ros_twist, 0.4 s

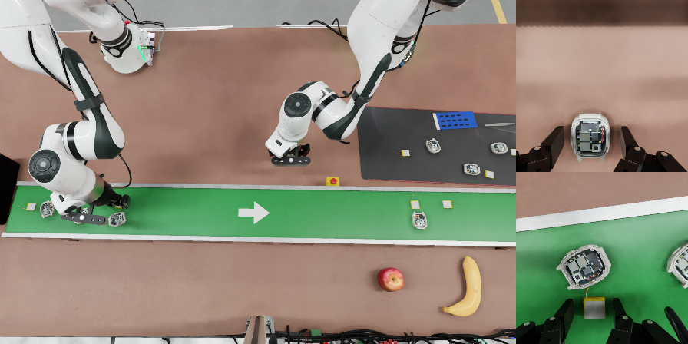R 624 -442 94, 1 0 -100, -12 -99 0, 48. L 434 112 13, 0 0 -100, -1 -100 0, 65. Camera 859 22 1055, -33 -1 -94, 0 100 -2

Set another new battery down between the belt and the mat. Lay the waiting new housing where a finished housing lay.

right_twist: {linear: {x: -0.003, y: -0.004, z: 0.001}, angular: {x: 0.00, y: 0.02, z: 0.00}}
right_gripper: {position: 0.000}
left_twist: {linear: {x: 0.000, y: 0.000, z: 0.001}, angular: {x: -0.01, y: 0.00, z: 0.00}}
left_gripper: {position: 0.001}
